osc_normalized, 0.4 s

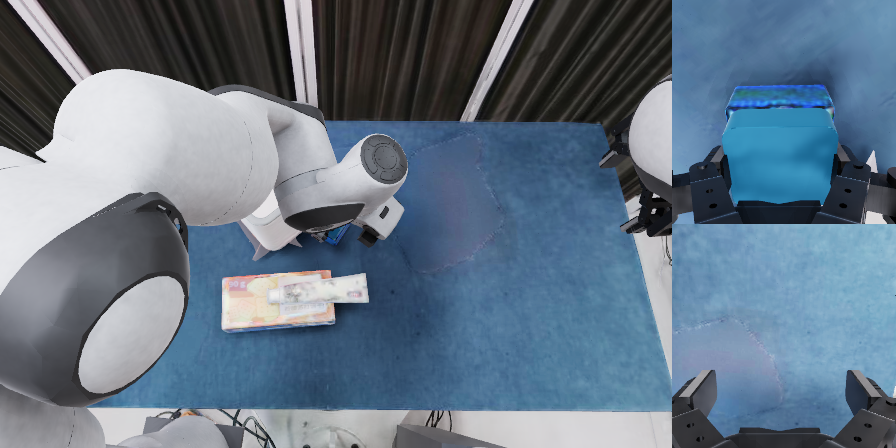R 407 -332 332, 0 0 -100, -98 -18 0, 85. L 453 55 40, 11 24 -96, -89 46 1, 56. Camera 123 14 864, 36 3 -93, 10 -100 0

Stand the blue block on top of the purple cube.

[-0.015, 0.060, -0.025, 0.000, -0.006, -0.001, -0.51, -0.193, -0.017, 0.357, -0.006, -0.005, 0.037, 0.64]
